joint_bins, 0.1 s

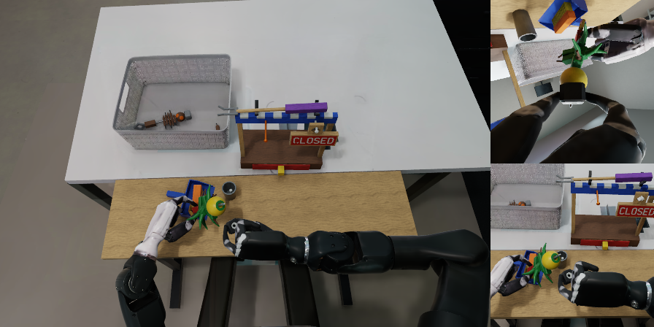R joints -55 -40 77 -31 -100 9 0, 343 37 186, 72 58 -37, -50 81 30, 25, tips 2 91 167, 2 135 185, -10 96 122, -27 101 119, -48 106 117. L joints -7 0 16 -24 38 8 -44, 412 134 94, 32 -81 -49, 93 17 33, 15, tips -4 107 162, -3 144 171, 7 109 114, 24 112 115, 42 111 114. Camera 146 -12 862, 45 2 -89, -4 -100 -4

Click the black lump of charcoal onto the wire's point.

130 129 122 127 127 135 134 0 128 128 128 128 128 128 128 128 128 128 128 128 128 128 128 128 128 128 128 128 128 128 0 128 128 128 128 128 128 128 128 128 128 128 128 128 128 128
